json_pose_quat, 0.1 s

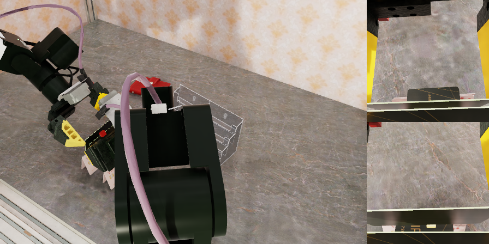R 247 30 109, 8 88 -47, 100 -7 2, 85. L 246 65 120, -3 -87 -50, -100 6 -5, 85. Camera -122 -392 652, 62 40 -68, 54 -84 0
{"right": {"position": [0.247, 0.030, 0.109], "rotation": [0.342, -0.626, -0.588, -0.382], "gripper": 0.085}, "left": {"position": [0.246, 0.065, 0.120], "rotation": [0.349, 0.583, -0.639, 0.361], "gripper": 0.085}}

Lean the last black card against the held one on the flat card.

{"right": {"position": [0.245, 0.028, 0.106], "rotation": [0.343, -0.629, -0.587, -0.376], "gripper": 0.082}, "left": {"position": [0.247, 0.066, 0.108], "rotation": [0.353, 0.589, -0.637, 0.350], "gripper": 0.082}}
